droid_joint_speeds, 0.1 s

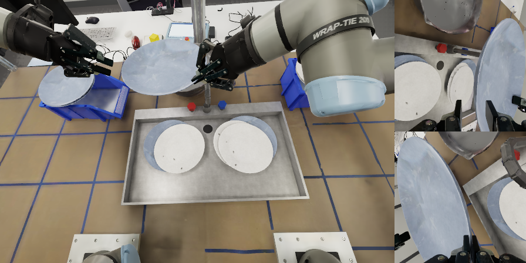R joints 96 -88 101 -124 -45 45, 523 3 367, 17 72 -67, -44 -55 -71, 5. L joints -69 -97 -84 -109 43 19, 565 246 385, 5 -77 -63, 19 -62 76, 31. Camera 227 -10 687, 41 4 -91, -2 -100 -6

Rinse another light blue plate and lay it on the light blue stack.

[0.00, 0.00, 0.00, 0.00, 0.00, 0.00, 0.99, -0.11, 0.01, -0.10, 0.23, 0.01, -0.17, 0.65]
